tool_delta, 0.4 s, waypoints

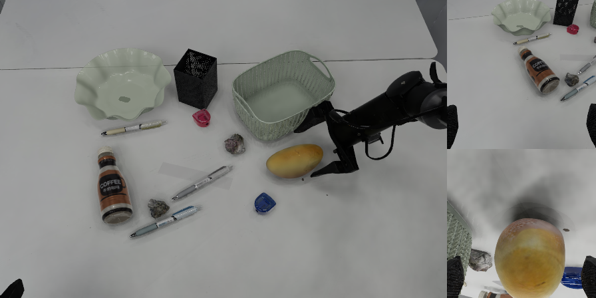R 176 637 372, -60 80 -1, 28 20 -94, 89. L -296 445 78, 11 53 84, 99 2 -14, 98. Camera 695, 0 86 51, 100 0 0

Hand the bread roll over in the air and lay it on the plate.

R504504518500501499499
